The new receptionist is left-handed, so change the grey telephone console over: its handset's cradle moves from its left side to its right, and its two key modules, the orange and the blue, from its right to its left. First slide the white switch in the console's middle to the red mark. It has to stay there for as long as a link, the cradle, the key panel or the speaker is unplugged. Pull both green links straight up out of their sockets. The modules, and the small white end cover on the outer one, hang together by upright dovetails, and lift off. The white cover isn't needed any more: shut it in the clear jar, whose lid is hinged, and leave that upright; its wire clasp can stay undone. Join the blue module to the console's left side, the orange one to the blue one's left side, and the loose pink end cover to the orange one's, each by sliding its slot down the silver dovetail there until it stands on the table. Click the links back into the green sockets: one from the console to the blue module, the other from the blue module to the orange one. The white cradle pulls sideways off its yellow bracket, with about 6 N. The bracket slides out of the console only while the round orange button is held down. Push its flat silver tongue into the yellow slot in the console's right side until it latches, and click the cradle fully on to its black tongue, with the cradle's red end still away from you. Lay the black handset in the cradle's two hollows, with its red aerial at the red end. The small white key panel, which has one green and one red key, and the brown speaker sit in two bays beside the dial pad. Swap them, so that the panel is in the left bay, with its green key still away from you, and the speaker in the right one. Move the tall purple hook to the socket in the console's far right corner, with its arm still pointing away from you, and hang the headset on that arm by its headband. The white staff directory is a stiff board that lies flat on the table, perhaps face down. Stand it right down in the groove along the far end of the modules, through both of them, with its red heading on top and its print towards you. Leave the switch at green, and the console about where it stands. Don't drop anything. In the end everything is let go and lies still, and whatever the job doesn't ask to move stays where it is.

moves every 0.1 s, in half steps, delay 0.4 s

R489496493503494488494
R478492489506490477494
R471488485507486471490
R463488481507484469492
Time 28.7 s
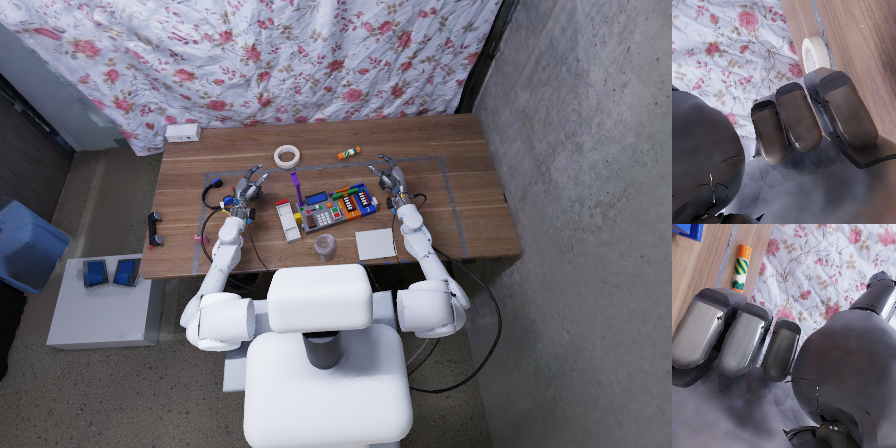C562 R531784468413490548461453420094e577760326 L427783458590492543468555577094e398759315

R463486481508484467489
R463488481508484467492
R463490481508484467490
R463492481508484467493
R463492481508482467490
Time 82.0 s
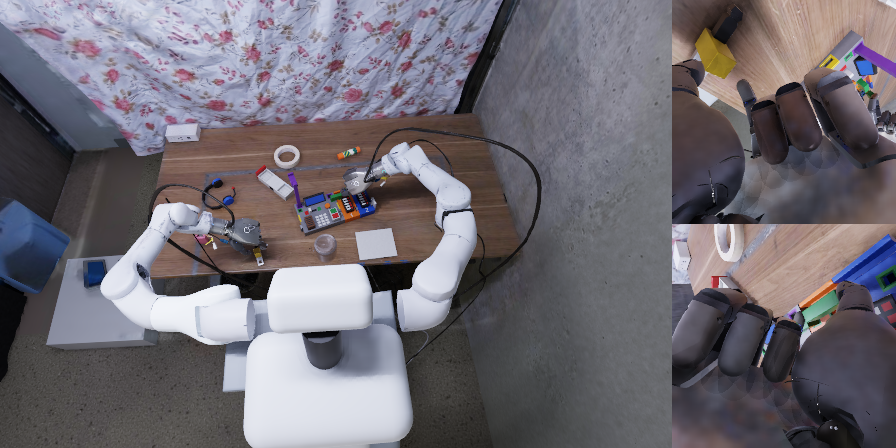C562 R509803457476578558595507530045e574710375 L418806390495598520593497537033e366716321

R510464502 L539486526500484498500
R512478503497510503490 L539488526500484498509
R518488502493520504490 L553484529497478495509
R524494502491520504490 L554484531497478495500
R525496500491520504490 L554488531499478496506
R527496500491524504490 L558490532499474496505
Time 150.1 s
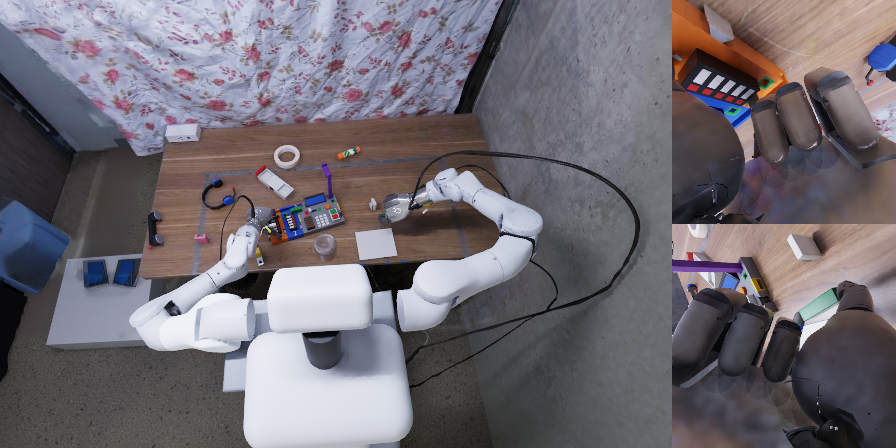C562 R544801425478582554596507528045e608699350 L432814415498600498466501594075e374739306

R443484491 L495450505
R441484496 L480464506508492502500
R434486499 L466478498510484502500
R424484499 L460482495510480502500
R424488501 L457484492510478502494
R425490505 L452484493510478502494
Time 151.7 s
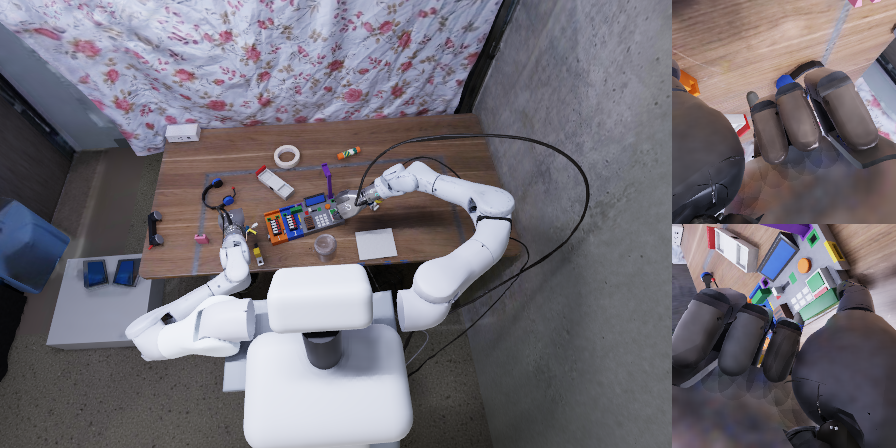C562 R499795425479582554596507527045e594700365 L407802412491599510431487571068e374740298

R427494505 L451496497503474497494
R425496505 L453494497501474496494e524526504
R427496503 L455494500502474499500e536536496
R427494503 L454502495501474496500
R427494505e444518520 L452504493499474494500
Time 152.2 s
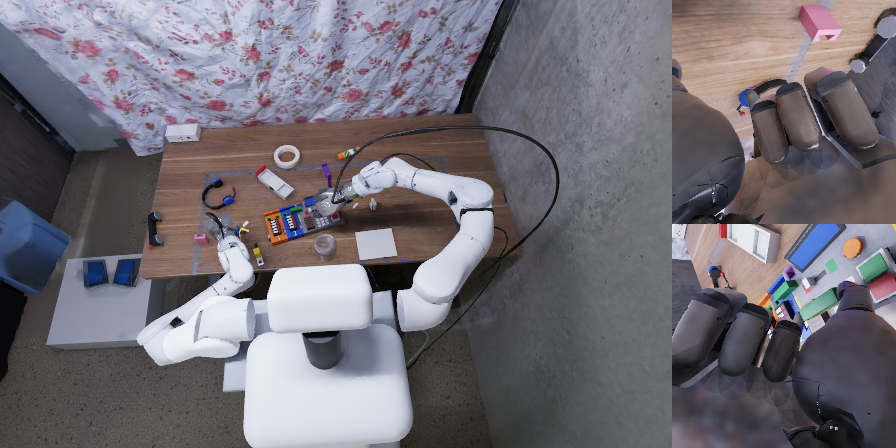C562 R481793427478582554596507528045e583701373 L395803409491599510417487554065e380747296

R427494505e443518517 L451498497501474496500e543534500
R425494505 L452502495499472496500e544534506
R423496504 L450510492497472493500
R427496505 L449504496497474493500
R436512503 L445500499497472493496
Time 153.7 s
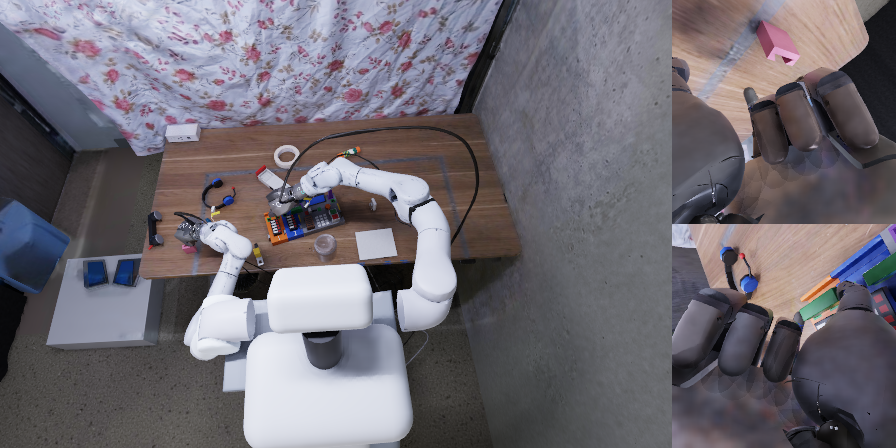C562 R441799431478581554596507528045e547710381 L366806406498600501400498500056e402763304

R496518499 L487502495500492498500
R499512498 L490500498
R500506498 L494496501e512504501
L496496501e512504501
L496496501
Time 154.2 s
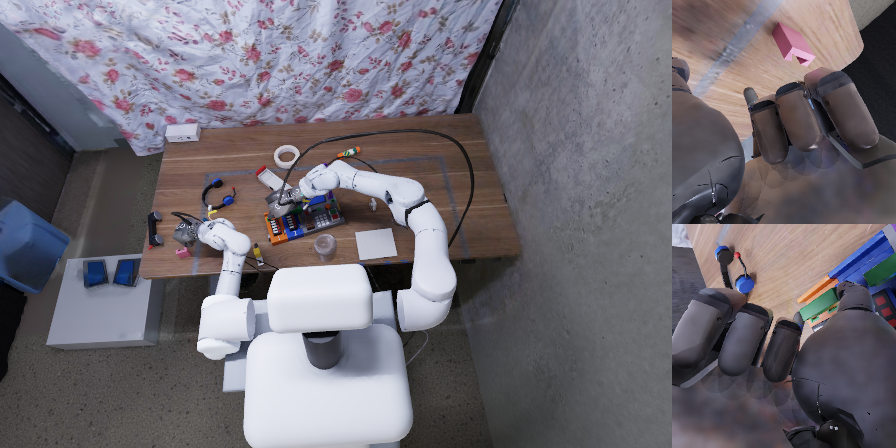C562 R439802431478581554596507528045e545712380 L363807405499600500400499495056e410766305

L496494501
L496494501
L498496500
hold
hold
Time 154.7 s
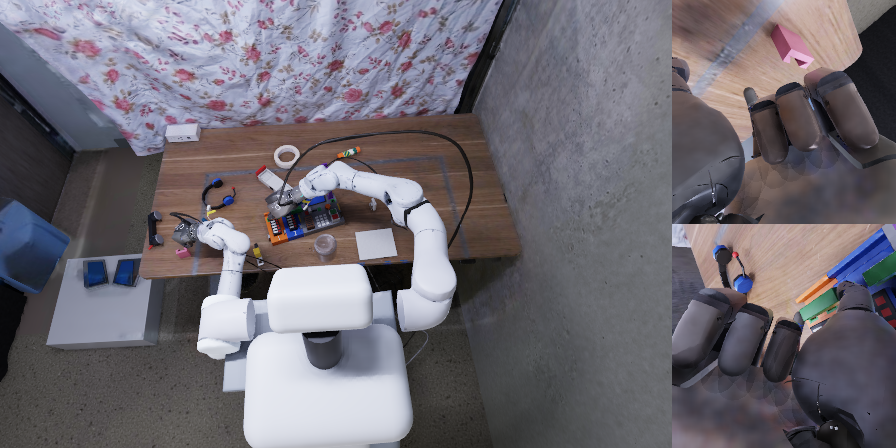C562 R439803431478582554596507528045e544712380 L363807405500600500400499494056e412766306

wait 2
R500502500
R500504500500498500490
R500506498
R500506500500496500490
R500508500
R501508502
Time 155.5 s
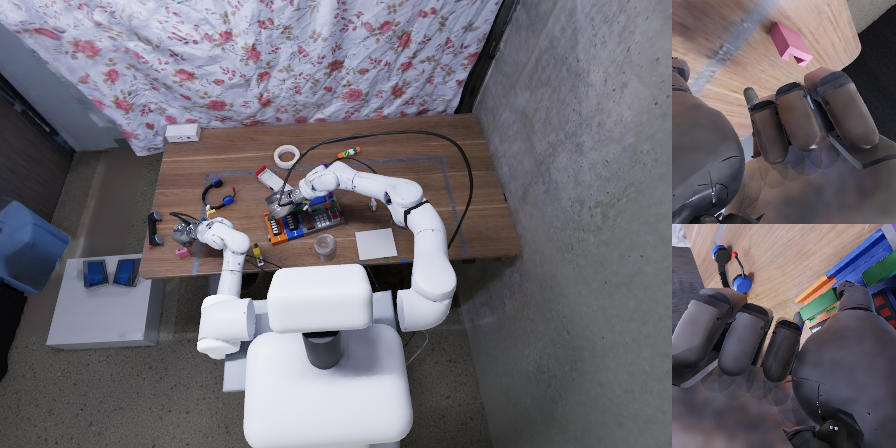C562 R439804431478582553596507528045e544713380 L362806405499600500400499493056e412766306

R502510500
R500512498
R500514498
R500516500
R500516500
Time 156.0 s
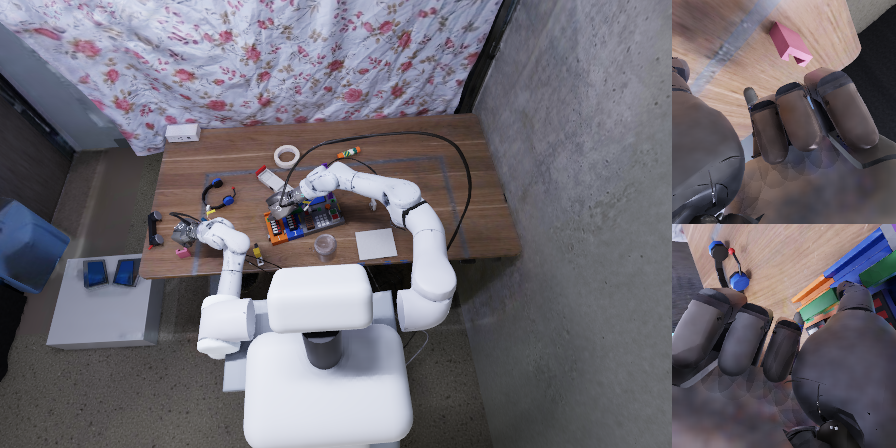C562 R439806431477582553595507530045e543713380 L362807405499600500400499493056e412766306

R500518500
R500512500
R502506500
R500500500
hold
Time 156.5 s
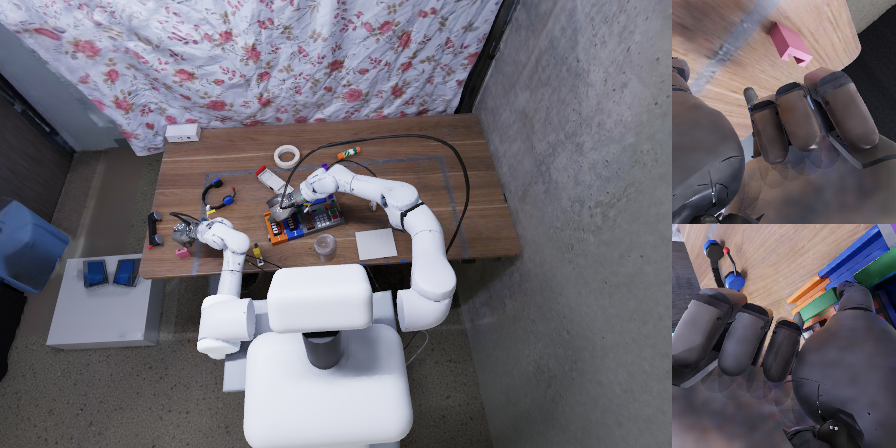C562 R439809431477582553595507530045e542715379 L362807405499600500400499493056e412766306

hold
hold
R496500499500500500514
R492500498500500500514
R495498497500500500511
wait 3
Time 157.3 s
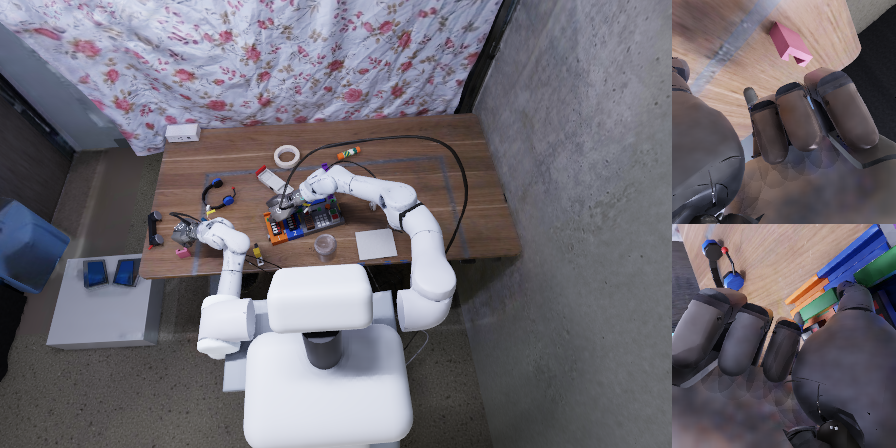C562 R438809431477581553595507530047e541715379 L362807405499600500400499493056e412766306

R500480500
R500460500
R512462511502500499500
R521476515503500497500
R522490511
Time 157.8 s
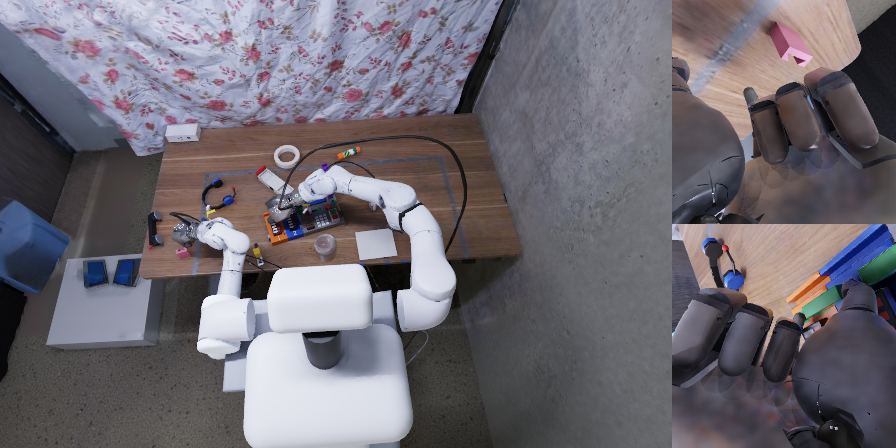C562 R438809430477582553595507530053e541715379 L362807405499600500400499493056e412766306

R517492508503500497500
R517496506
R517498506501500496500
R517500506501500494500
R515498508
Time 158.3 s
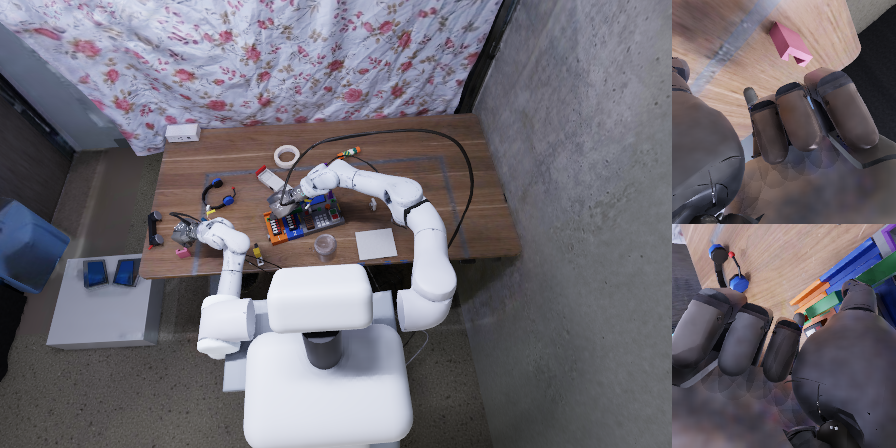C562 R441804432479582554595505530053e544711380 L362807405499600500400499493056e412766306

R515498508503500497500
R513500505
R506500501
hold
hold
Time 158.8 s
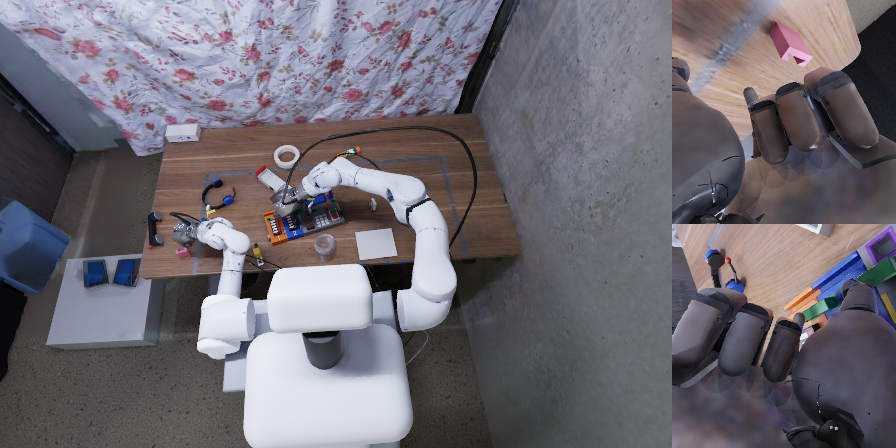C562 R445803433481582555595502530053e546710381 L362807405499600500400499493056e412766306

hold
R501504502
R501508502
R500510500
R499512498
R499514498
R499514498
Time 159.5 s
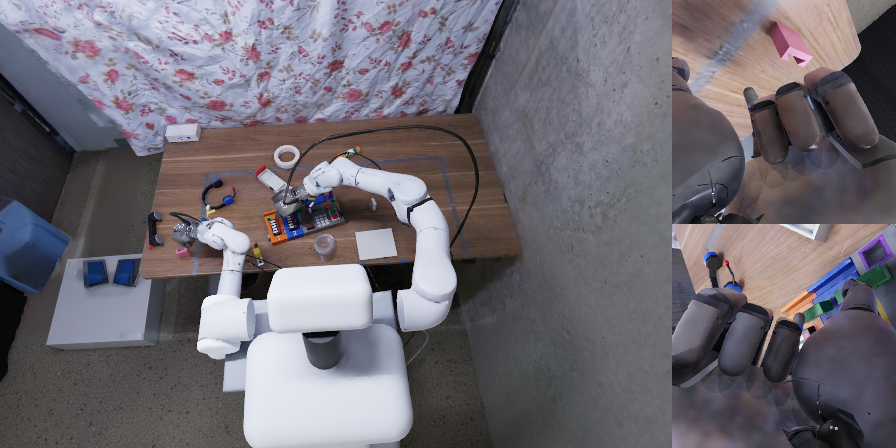C562 R446804434482581555595500530053e546710381 L362807405499600500400499493056e412766306

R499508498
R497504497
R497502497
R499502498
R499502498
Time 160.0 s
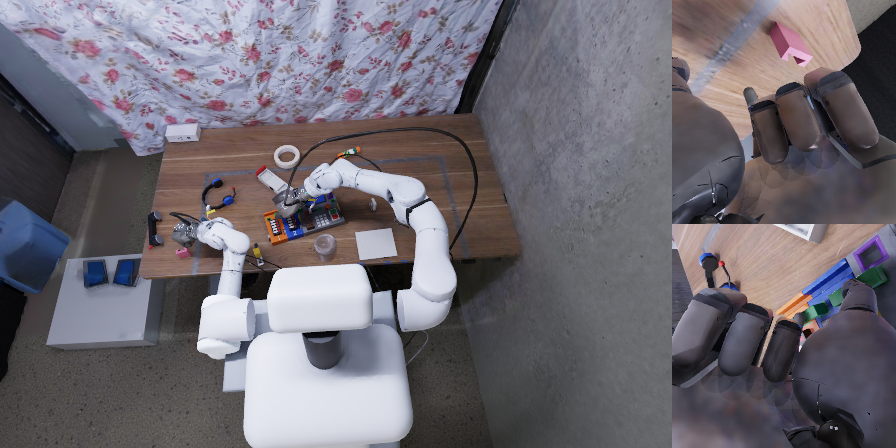C562 R447806434482581556595500530053e546711381 L362807405499600500400499493056e412767306

R499502498
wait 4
R500480498 L481486483500490500500
R502460499 L465470467500482500500
R516454492504506501505 L452478458502476500500e533508508
R530460487510514500505 L447492455502472499500e551510512
R532474479508512500500 L460504460501476496500
R533478465508514502508 L463512467500480498500
R545478459512522501508 L466524469500482500500e536504515
R543482457510518502500 L470524472500486500500e546504515
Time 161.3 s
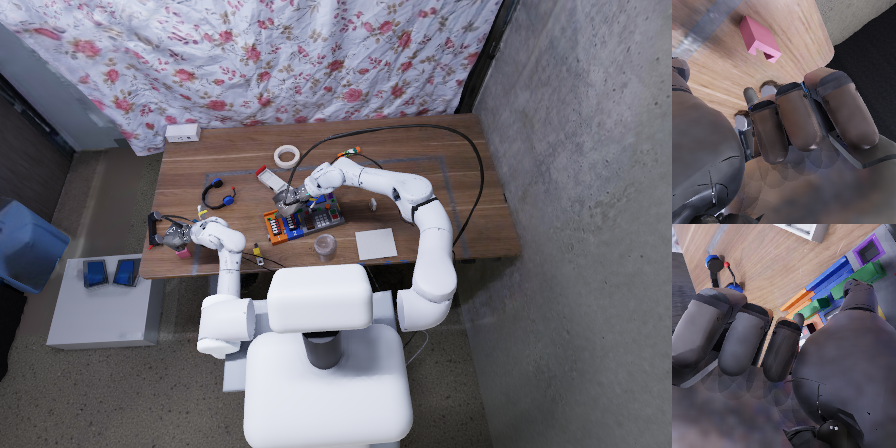C562 R449801432485581557596499526055e552709381 L355803398498600500402498481056e415767306

R540482452508518502507 L487516487500492498500
R546478453512522501507 L495504497
R539482456510518502500
R537482449508518502508 Le538500513
R543480447510522500508 Le546500515
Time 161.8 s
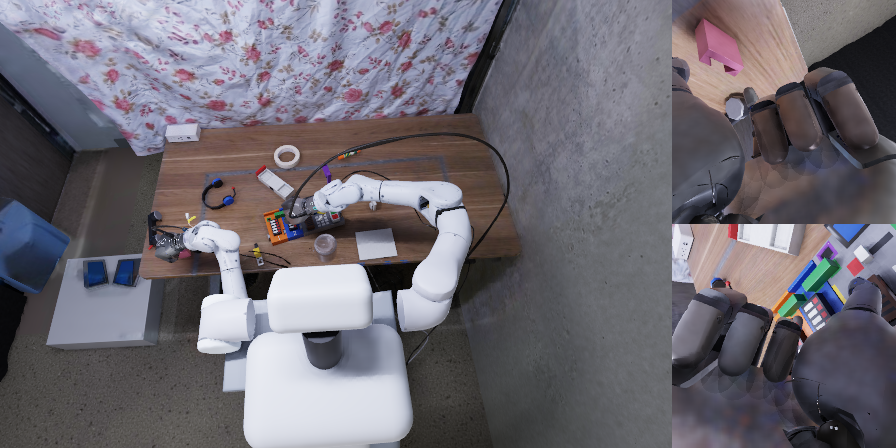C562 R460797424496575566599497510065e570711377 L347806390499600500406499466056e424768309

R538480445510518500500
R535480440508516500509 L496498499
R535476440508518500508
R531476437508518500500 Le526498510
R526486432510522500506e504550472 Le526498510
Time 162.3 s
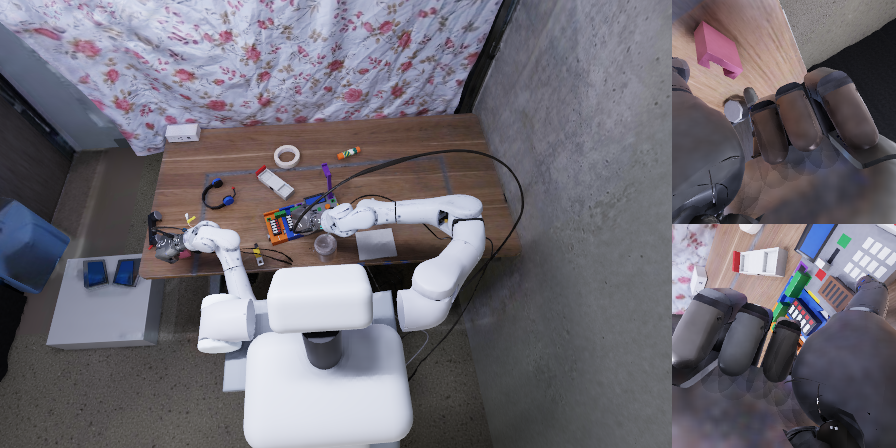C562 R471792413509568573599497490076e582715369 L347807390499600500406499465056e429768311

R520496433510524500506e490564471
R509506443503516503500
R500514455506514501500
R503520468508518500500
R497526462504516501500
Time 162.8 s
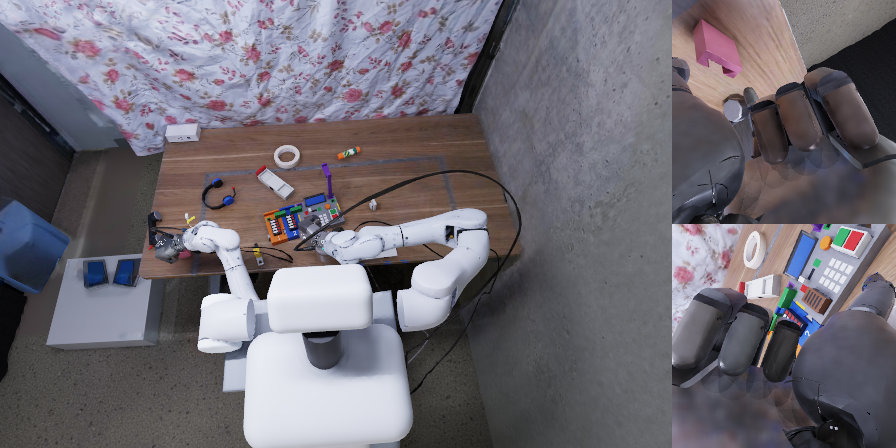C562 R480787400525559577596498471087e586722363 L347807390499600500406499465056e432768312

R500520473502512499500
R498516481502510499505
R499512487504510501505e484540474
R499514485502508500500e494566437
R501514486502508499500
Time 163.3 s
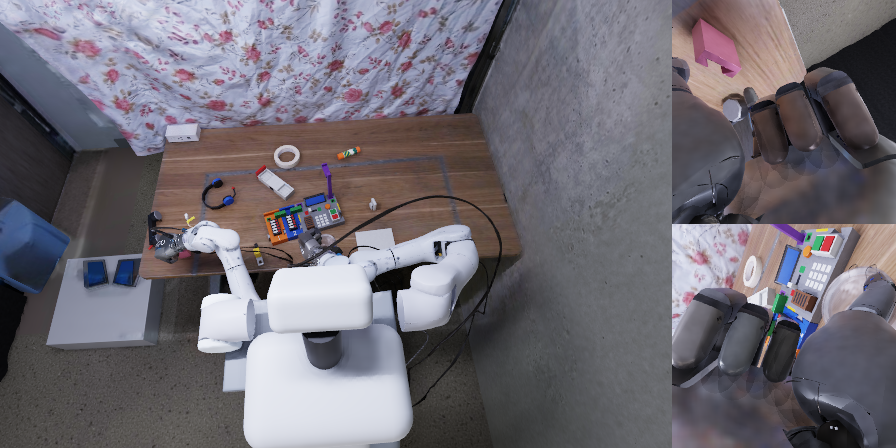C562 R481790391535554576590501457088e580736358 L347807390499600500406499465056e432768312

R503514486502510500500
R503512486502512500500
R504508493500508500500e492538447
R503508495
R503500505
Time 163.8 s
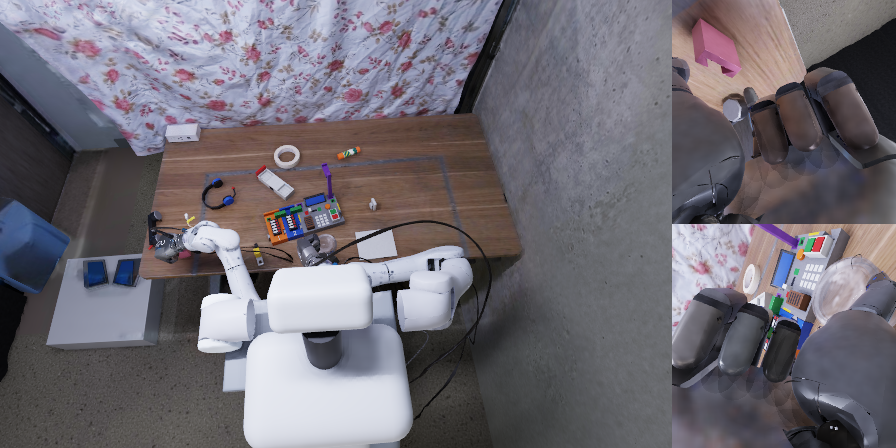C562 R480792388541550576588503452092e577748348 L347807390499600500406499465056e432768312

R503498507
R503496507
R503498507
R501498504
hold
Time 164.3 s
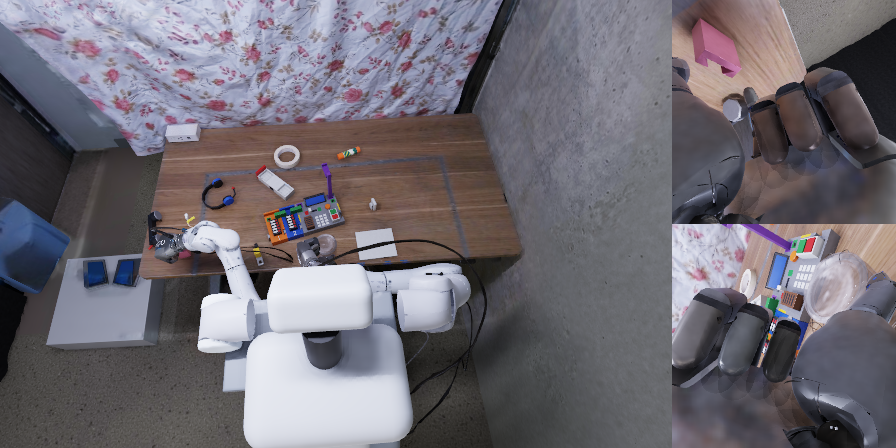C562 R480794386543550575586503448092e576755339 L347807390499600500406499465056e432768312

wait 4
L500512500
L500522500
L504526499
L504522499
L504520499
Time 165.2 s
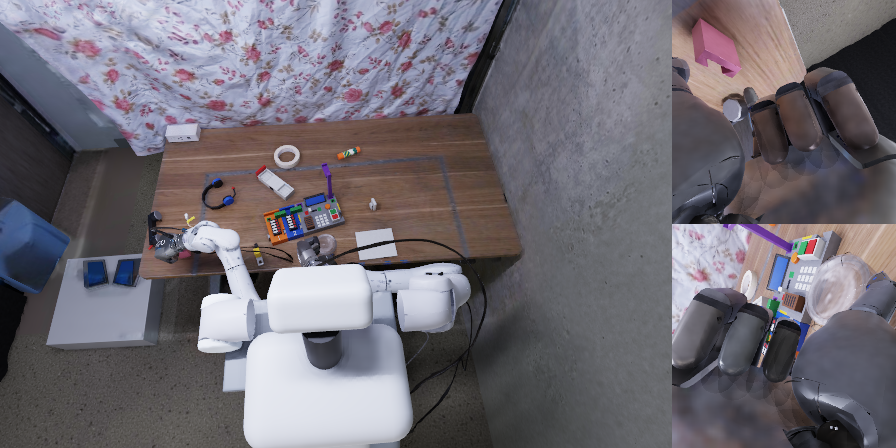C562 R481794387544550575585503448092e576755339 L347807390499600500406499465056e432768312

L504520499
L504520499
L504514499
L504512499
L504512501
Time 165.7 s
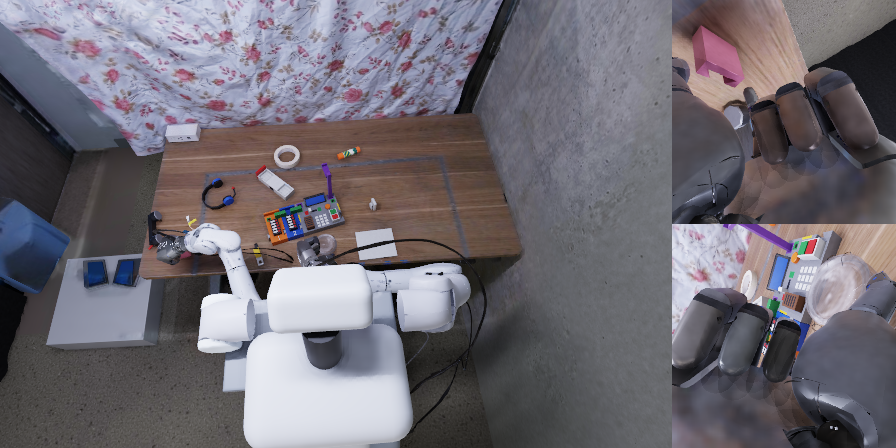C562 R480794387544550575585503448092e575755339 L346811391498600500406499465056e433768312

L504510499
L504506499
L502504500499500498460
L502504500499500498460
L502502500500500500467
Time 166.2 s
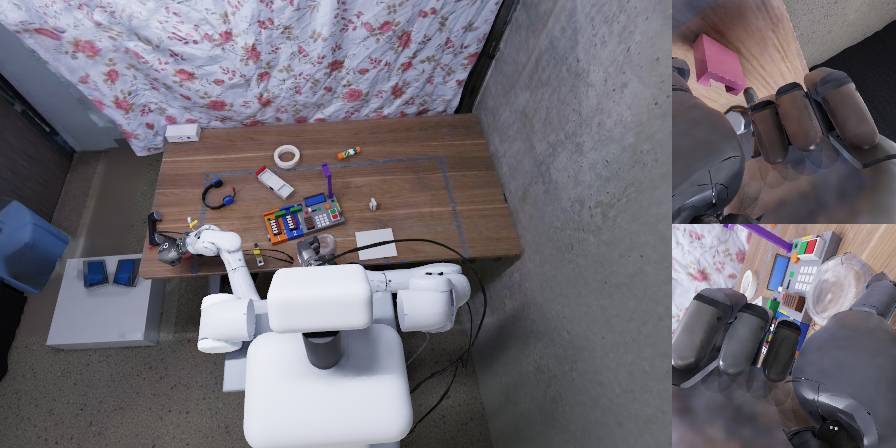C562 R480794387544550575585503448092e575755339 L347814390499600500406499465056e433768312

L500502498500500500467
L502502499500500500467
hold
hold
hold
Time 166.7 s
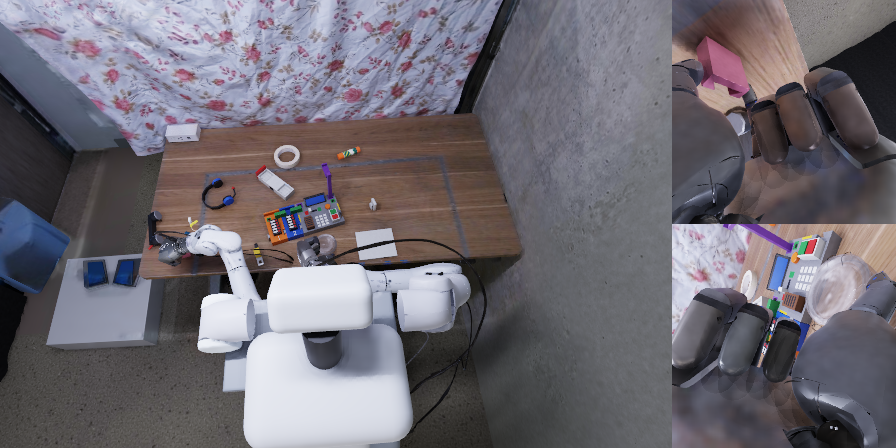C562 R480794387544550575585503448092e575755339 L347814390499600500406499465036e433768312

hold
L502482500
L504462501
L524456510505512505490
L548462515508526510490
L565472511505532514490
L568474508505532515490
L548484507504522509490
L548486505504524509490e491500442
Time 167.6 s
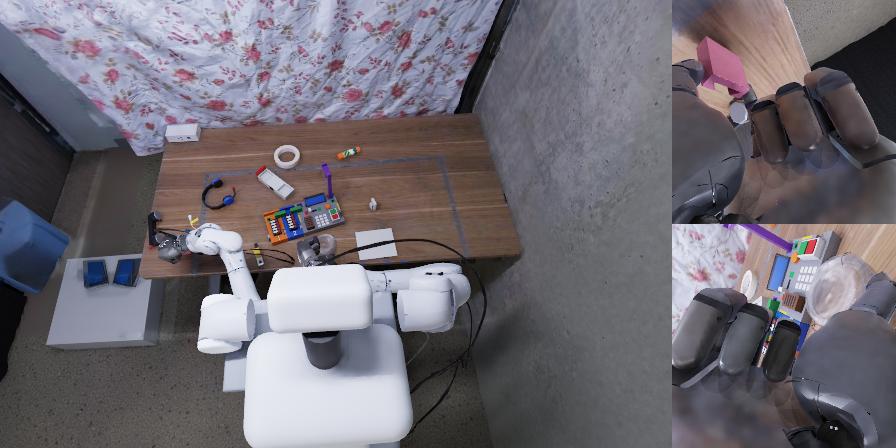C562 R480794387544550575585503448092e575755339 L350808392497600502405498470036e433769309

L557480511505530514490e485498431
L544488506502522509490
L546494507501524506490
L553490510500534510490
L566494509500540510490
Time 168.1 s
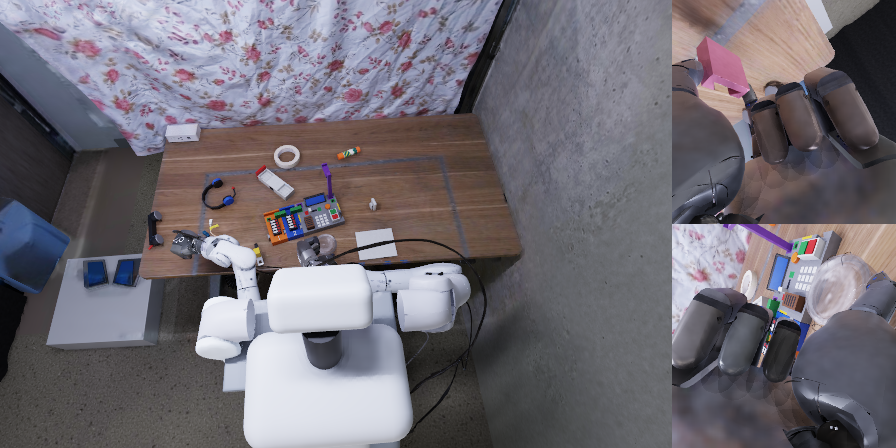C562 R480794387544550575585503448092e575755339 L364803395489599509401489494036e435770292

L566496509500538510490
L564496509500538510490
L565498511498538508490
L560498508495538505490
L559496510495540503490
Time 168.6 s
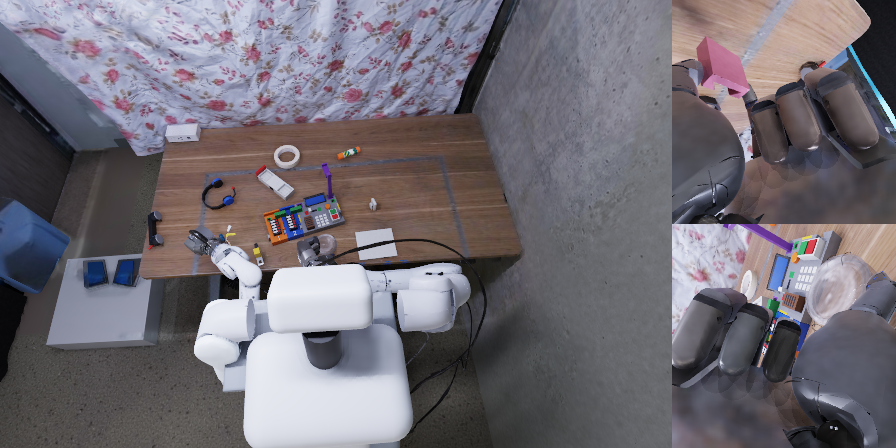C562 R480794387544550575585503448092e575755339 L379801398485598513404483521036e430768278

L555494511495538503490
L551494512495538505490
L552496514495538503490
L550496514493536503490
L550498514490536500490
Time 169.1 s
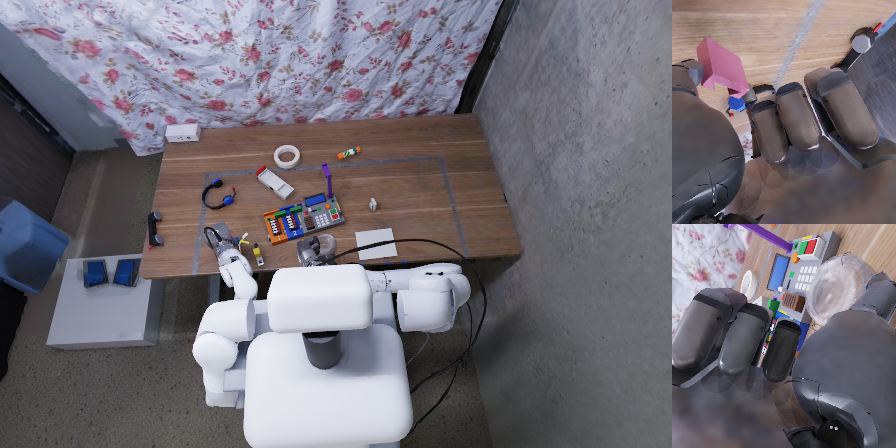C562 R480794387544550575585503448092e575755339 L396802401488598515418482554036e421764268

L550498516490534498490
L521492515496520499490
L518496512496516499490
L524500512494520499490
L525500514494520499490
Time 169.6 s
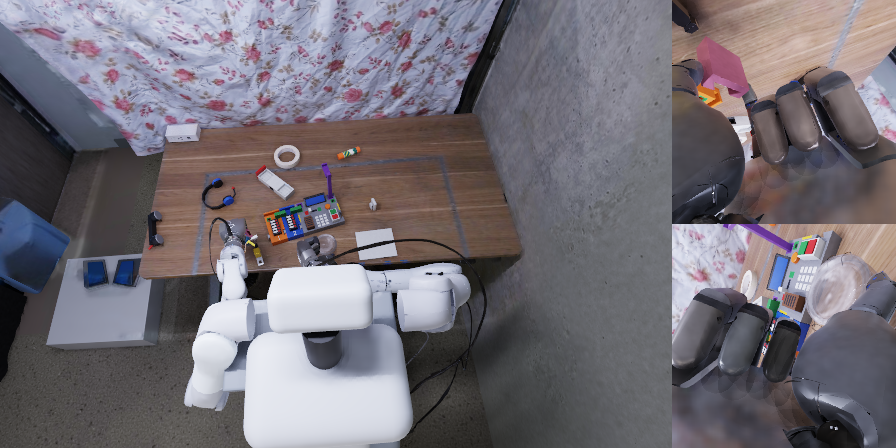C562 R480794387544550575585503448092e575755339 L413803403494599510440489579036e409761267

L511496513496512501490
L510496511498510501490
L512498509498510500490
L511500507498510500490
L508498508498508500490
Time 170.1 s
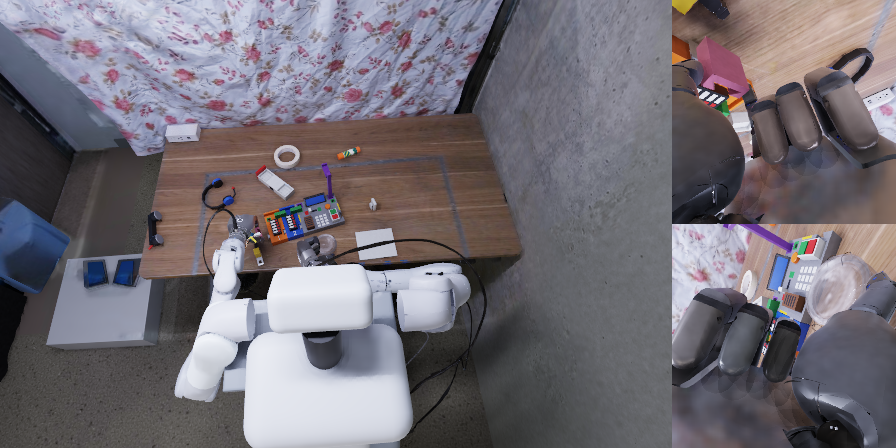C562 R480794387544550575585503448092e575755339 L420804405499600505454495589036e402760272

L506498508498508500490
L506498510498508500490
L502498509
L498496508
L499496504e491496504
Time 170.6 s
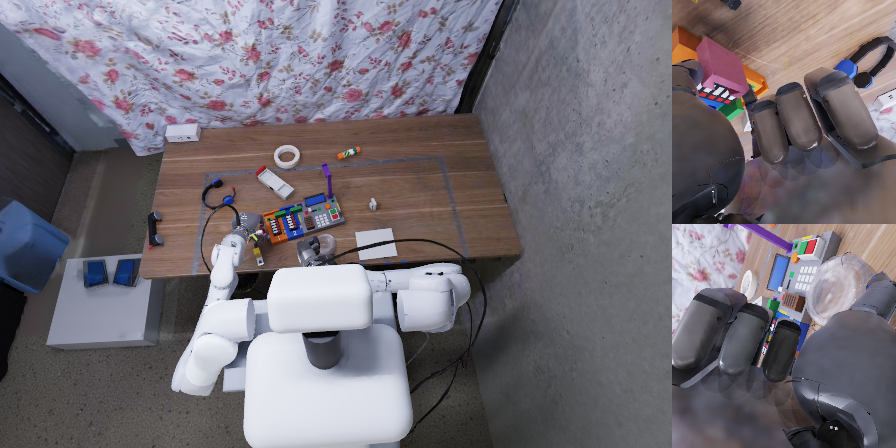C562 R480794387544550575585503448092e575755339 L424805406501600501462499593036e400760276

L498498501e489496502
L499496504
L500496502
L499496504
L499496504
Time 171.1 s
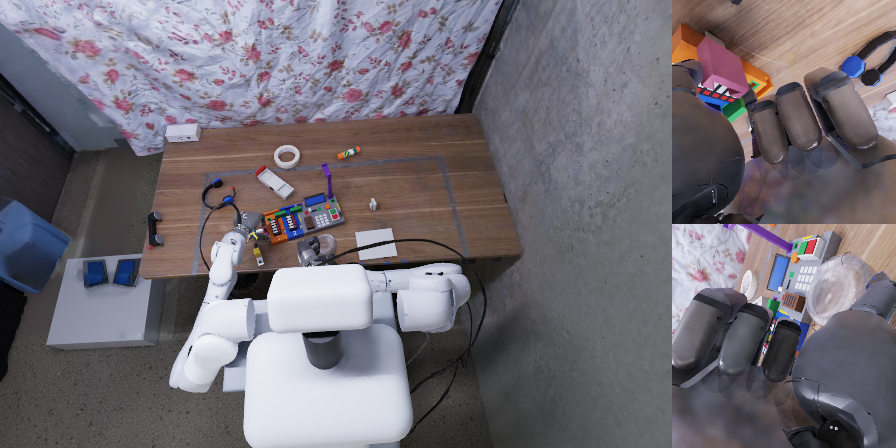C562 R480794387544550575585503448092e575755339 L425805406501600500464500593036e398759278

hold
hold
hold
L500502500
L500506498498502500490
L501508496497500497490
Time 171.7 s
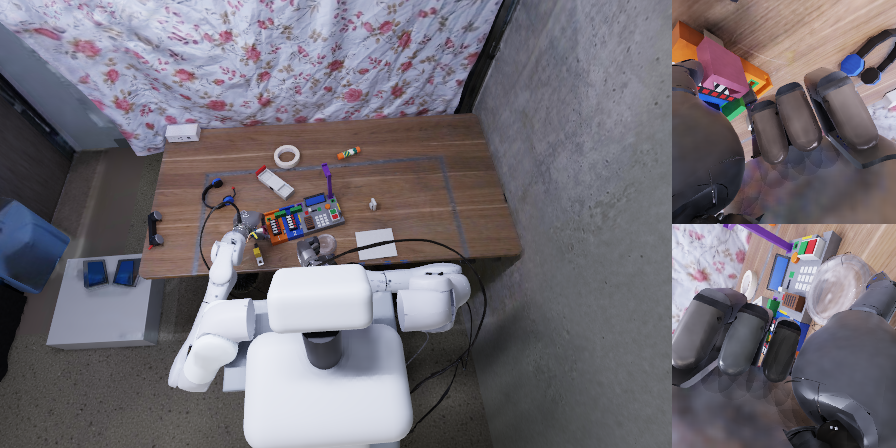C562 R480794387544550575585503448092e575755339 L425805407501600501465500594036e398759278

L499508498497500497490
L496508499
L496508499498498500490
L498508500
L500510500
L500512500
